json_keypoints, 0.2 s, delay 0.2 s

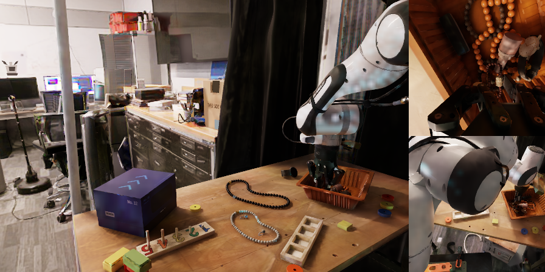R 481 -427 36, 0 -1 -100, -97 26 0, 28. Camera 128 478 466, 70 -67 -25, -69 -72 -3
{"arm": {"points": [480.8, -425.9, 155.9, 503.8, -432.9, 35.9, 457.2, -420.6, 35.9]}}

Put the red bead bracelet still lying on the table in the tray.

{"arm": {"points": [479.6, -424.3, 168.3, 502.1, -431.0, 48.2, 455.6, -418.6, 48.4]}}
